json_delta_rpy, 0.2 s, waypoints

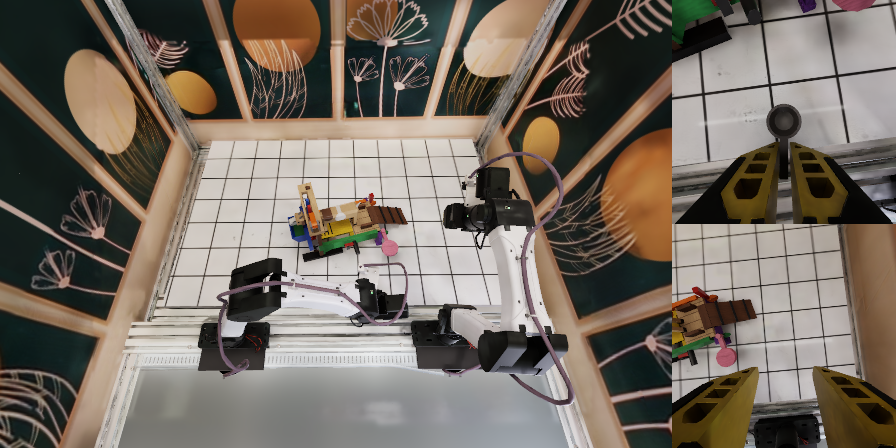R 246 -325 237, 48 -5 -88, -10 -100 0, 52. L 101 -70 52, 49 -6 -87, -14 -99 -1, 6. Camera -182 3 951, 51 1 -86, -1 -100 -1

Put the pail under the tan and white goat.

{"right": {"grip": 0.56}, "left": {"position": {"x": 22.9, "y": 15.3, "z": 35.7}, "rotation": {"roll": 3.4, "pitch": -0.7, "yaw": 6.0}, "grip": 0.00}}
